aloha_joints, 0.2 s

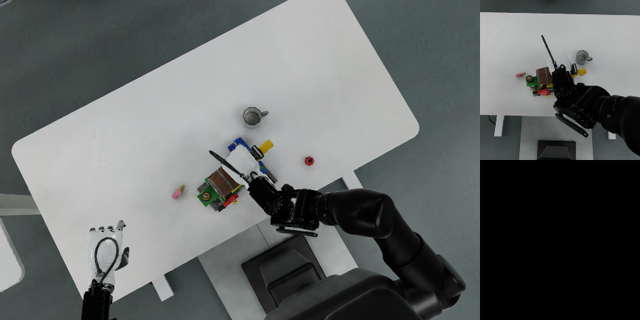R joints 122 9 -42 83 -22 -10 -34, 436 13 151, -8 39 -91, 98 19 -1, 70, tips -69 117 185, -61 196 192, -65 125 143, -84 131 131, -103 137 120. L joints -22 78 -69 -94 97 -24 -15, 417 345 255, 3 -38 -93, 92 -35 18, 52, tips 38 104 195, 40 187 209, 45 124 155, 66 127 146, 87 134 139. Camera 343 54 1395, 9 -5 -99, -48 -88 0
[-0.392, 1.367, -1.210, -1.644, 1.688, -0.412, -0.265, 0.56, 0.038, 0.104, 0.195, 0.040, 0.187, 0.209, 0.045, 0.124, 0.155, 0.066, 0.127, 0.146, 0.087, 0.134, 0.139, 2.130, 0.153, -0.732, 1.445, -0.377, -0.182, -0.592, 0.78, -0.069, 0.117, 0.185, -0.061, 0.196, 0.192, -0.065, 0.125, 0.143, -0.084, 0.131, 0.131, -0.103, 0.137, 0.120]

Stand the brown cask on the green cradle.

[-0.392, 1.367, -1.210, -1.644, 1.688, -0.412, -0.265, 0.61, 0.038, 0.104, 0.195, 0.040, 0.186, 0.209, 0.045, 0.124, 0.155, 0.066, 0.127, 0.146, 0.087, 0.134, 0.139, 2.126, 0.161, -0.733, 1.440, -0.379, -0.184, -0.593, 0.28, -0.069, 0.116, 0.185, -0.061, 0.196, 0.193, -0.065, 0.125, 0.143, -0.084, 0.131, 0.131, -0.103, 0.137, 0.120]
